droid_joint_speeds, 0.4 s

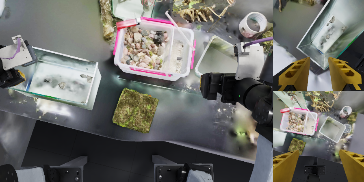R joints -12 76 98 -83 -6 -11, 272 -270 313, 49 1 -87, 2 -100 0, 93. L joints 17 96 97 -82 16 81, 328 282 217, 23 -22 -95, -90 -43 -12, 41. Camera 134 -9 863, 20 -6 -98, -1 -100 6

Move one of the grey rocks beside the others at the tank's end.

[0.00, 0.00, 0.00, 0.00, 0.00, 0.00, 0.00, -0.10, 0.13, -0.03, 0.07, -0.14, 0.61, 0.57]
